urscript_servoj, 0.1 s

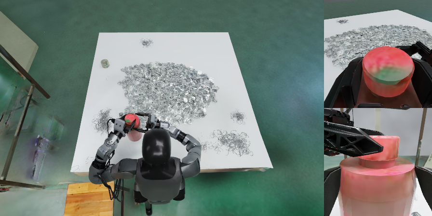R joints -59 -22 51 7 51 -12 31, 262 134 212, 7 97 23, 100 -7 0, 81. L joints 2 59 48 -51 -91 50 6, 264 162 241, 88 -44 -16, -45 -89 0, 53. Camera -153 3 1126, 48 -1 -88, 1 -100 2
servoj([-1.0353, -0.3903, 0.8827, 0.1155, 0.8884, -0.2035, 0.5327]) # right
rq_move(3) # right
servoj([0.0296, 1.0260, 0.8428, -0.8879, -1.5831, 0.8720, 0.0998]) # left
rq_move(89) # left

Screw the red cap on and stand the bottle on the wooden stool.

servoj([-1.0436, -0.3873, 0.8949, 0.1105, 0.8849, -0.1829, 0.5202]) # right
rq_move(56) # right
servoj([0.0040, 1.0354, 0.8039, -0.7480, -1.3772, 0.8621, -0.3279]) # left
rq_move(217) # left
